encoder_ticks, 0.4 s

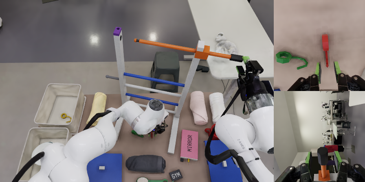R joints 8 -37 -1 -135 41 190 49, 538 -429 604, 100 2 -1, -1 1 -100, 54. L joints -35 32 -15 -89 9 120 -50, 470 -103 45, -1 0 -100, -2 -100 0, 32. Camera 3 -10 1233, 55 0 -84, -1 -100 0
2142,1629,2036,516,2519,4211,2608,54,1654,2414,1876,1039,2146,3409,1480,32

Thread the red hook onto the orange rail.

2112,1582,2058,485,2526,4186,2615,54,1651,2425,1880,1032,2151,3428,1478,32
